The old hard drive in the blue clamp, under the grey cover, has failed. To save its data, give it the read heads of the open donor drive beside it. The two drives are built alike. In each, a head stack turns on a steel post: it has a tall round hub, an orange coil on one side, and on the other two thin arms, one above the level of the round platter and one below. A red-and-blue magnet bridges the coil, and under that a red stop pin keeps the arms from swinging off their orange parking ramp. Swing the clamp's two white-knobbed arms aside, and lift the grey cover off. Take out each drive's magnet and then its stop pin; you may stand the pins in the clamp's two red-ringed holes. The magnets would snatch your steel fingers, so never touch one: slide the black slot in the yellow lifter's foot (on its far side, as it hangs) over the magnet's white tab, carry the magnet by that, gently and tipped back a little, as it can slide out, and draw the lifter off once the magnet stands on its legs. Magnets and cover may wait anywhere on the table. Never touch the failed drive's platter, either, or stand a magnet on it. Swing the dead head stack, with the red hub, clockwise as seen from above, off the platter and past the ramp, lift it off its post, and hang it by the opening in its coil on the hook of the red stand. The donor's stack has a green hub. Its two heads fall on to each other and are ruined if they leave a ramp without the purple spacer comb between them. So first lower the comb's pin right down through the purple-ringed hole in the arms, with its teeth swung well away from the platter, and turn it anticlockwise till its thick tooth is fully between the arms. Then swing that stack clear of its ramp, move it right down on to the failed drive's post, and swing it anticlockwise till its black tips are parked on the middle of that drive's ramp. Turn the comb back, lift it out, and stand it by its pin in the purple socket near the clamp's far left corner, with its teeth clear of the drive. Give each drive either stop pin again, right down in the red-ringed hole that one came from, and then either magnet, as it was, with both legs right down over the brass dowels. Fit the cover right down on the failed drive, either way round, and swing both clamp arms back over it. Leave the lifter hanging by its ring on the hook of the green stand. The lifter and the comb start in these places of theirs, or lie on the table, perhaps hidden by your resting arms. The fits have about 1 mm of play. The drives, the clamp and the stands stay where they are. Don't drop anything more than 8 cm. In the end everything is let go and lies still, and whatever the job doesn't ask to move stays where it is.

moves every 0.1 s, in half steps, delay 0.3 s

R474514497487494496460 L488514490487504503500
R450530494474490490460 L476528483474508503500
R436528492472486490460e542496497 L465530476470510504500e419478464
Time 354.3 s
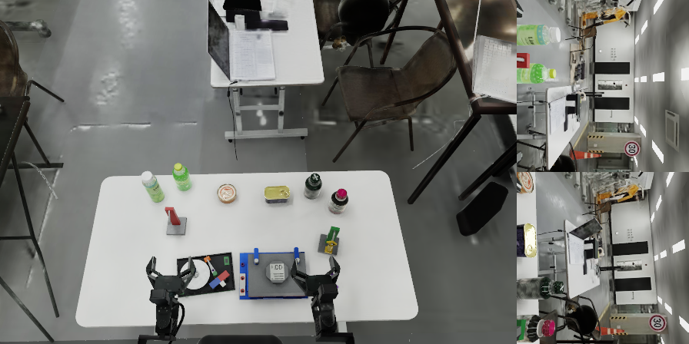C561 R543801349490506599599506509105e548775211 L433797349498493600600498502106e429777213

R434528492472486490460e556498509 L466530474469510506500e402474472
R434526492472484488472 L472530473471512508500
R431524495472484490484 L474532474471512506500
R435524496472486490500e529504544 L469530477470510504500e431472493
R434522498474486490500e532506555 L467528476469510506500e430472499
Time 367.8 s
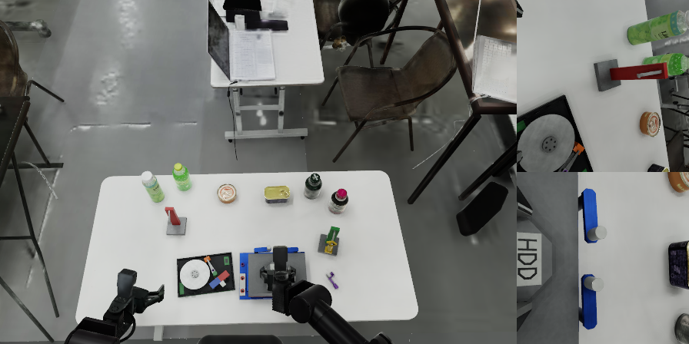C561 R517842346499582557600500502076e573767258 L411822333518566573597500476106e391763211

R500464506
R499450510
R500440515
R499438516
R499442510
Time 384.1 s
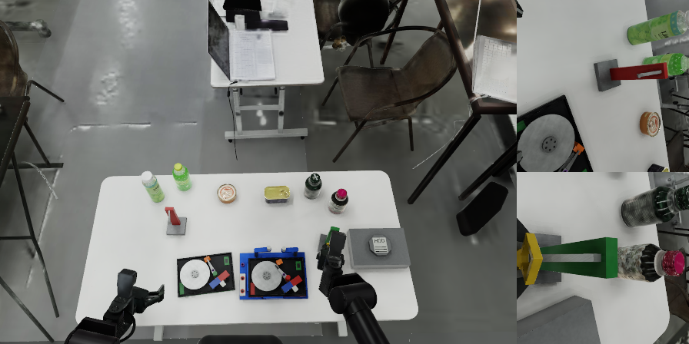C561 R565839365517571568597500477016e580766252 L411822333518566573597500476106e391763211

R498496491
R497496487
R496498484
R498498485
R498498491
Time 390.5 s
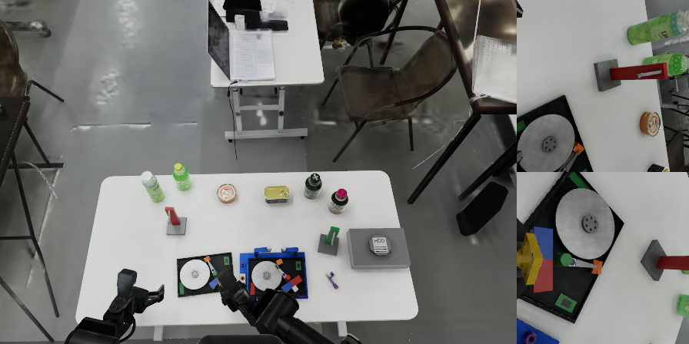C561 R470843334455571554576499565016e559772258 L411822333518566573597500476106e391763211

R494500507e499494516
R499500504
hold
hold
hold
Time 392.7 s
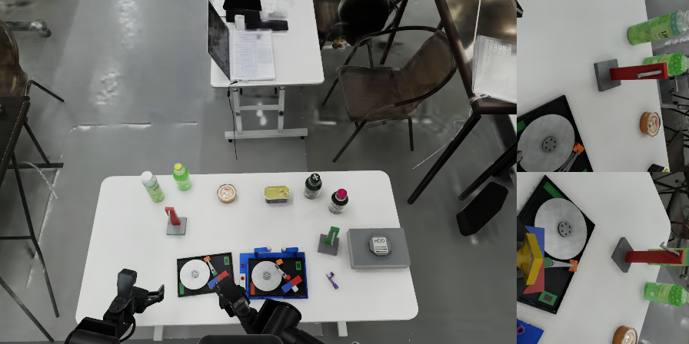C561 R469831330454561564581498559016e565772252 L411822333518566573597500476106e391763211

R490518456498512501490
R495524465498516499490
R491532458496514501490e480508474
R494526469498510501490
R496526478498508499490
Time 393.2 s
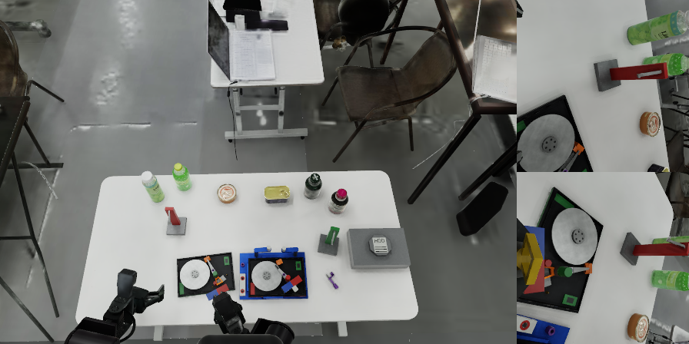C561 R469832319464562570588498547016e562775243 L411822333518566573597500476106e391763211

R497522482498508499490
R496516486
R497514489500504500490
R498512491500506500490
R497514489
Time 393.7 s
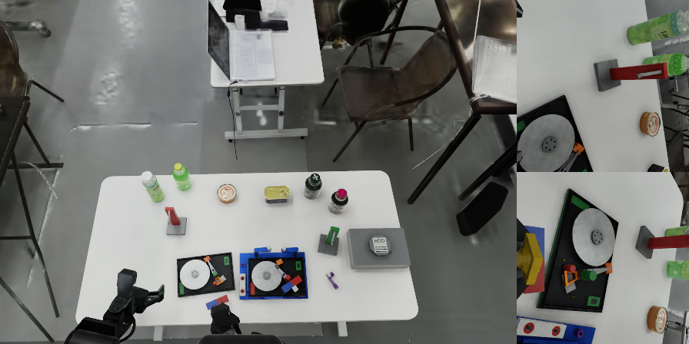C561 R468838313470563571592499539016e558776238 L411822333518566573597500476106e391763211

R497512489500504500490
R498510491
R496504493e500500508
Re503498511
hold
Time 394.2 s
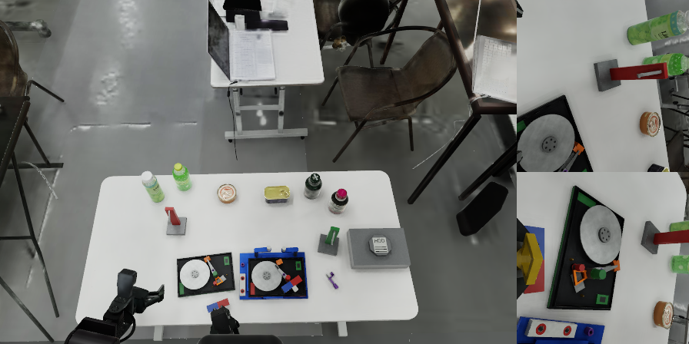C561 R468841311473563573593499536016e556777236 L411822333518566573597500476106e391763211

hold
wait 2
R501504502496500499490
R501508502492500498490
R501502504
R496496505
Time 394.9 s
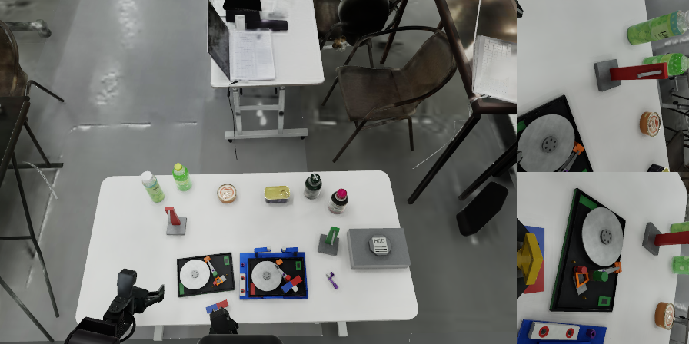C561 R467842310473564572593499536016e556777237 L411822333518566573597500476106e391763211

R497496503
R498498501
hold
hold
R498504501
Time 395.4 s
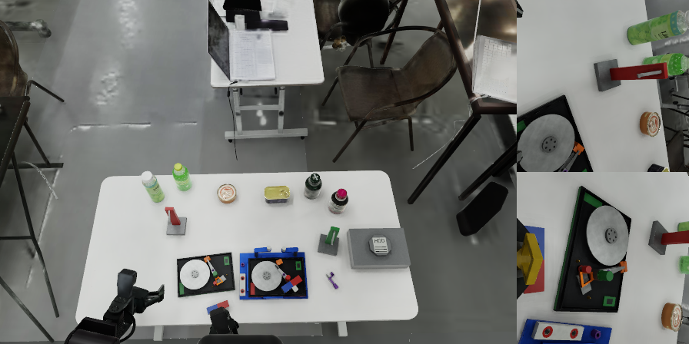C561 R468843311473566570593499536016e556777238 L411822333518566573597500476106e391763211

R499510502
R500510500
R499510502496500499490
R497508503493500496490e496498520
R498504506e499498518
R499500504
R499502498
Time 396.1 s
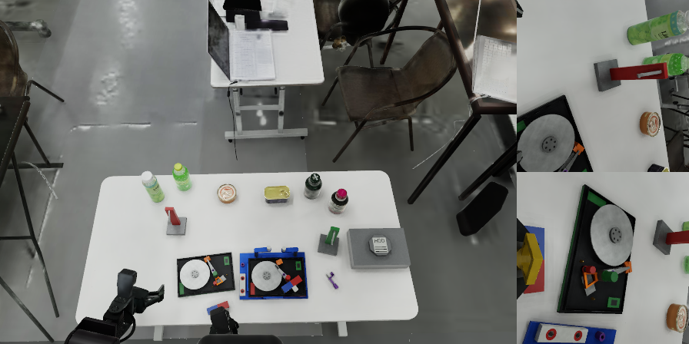C561 R468845311474568569594500535016e555777238 L411822333518566573597500476106e391763211

hold
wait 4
R504504487
R505508474
R505508474498500501490
R506504479
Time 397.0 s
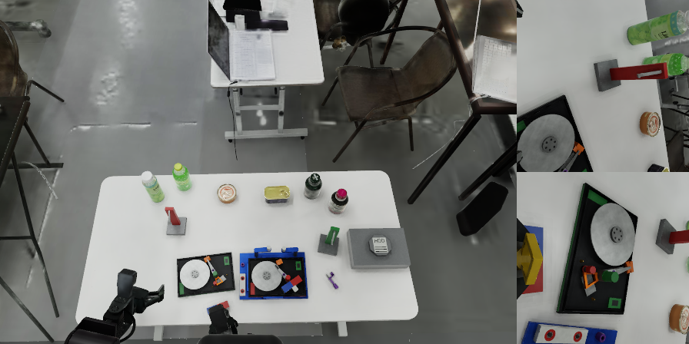C561 R467845311475569568593499536016e555777240 L411822333518566573597500476106e391763211

R508504477
R507506481
R505506483
R507504481
R508506479e514498502
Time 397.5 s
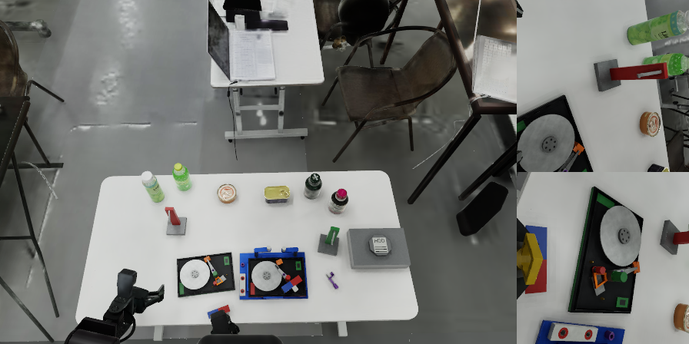C561 R469846307474569568594500535016e557777238 L411822333518566573597500476106e391763211

R508506479e514498502
R507504483
R506504487
R503506490
R502506494
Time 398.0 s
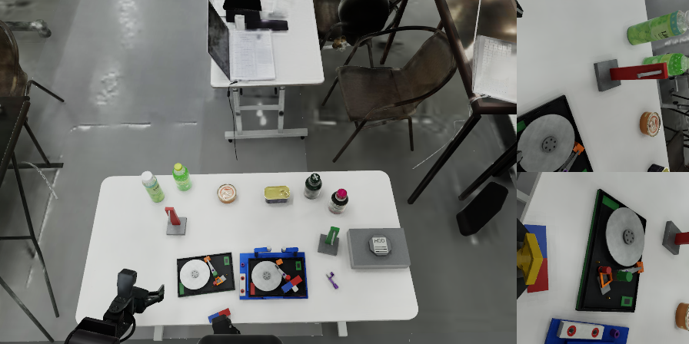C561 R470846304474568568594500535016e559776237 L411822333518566573597500476106e391763211

R502504494
R502504494
R502506494
R502504494
R502504494
R502500494
R501494496
R501486496
R500480500
R499478504
